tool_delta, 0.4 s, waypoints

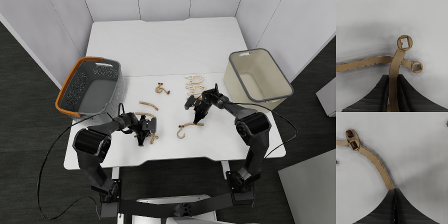R 167 921 470, -12 99 1, 49 5 87, 0. L -107 945 376, 32 95 5, -3 7 -100, 10. Camera 993, 0 88 48, 100 0 0

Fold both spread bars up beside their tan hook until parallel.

R487515505494501527500 L546463481495503506490
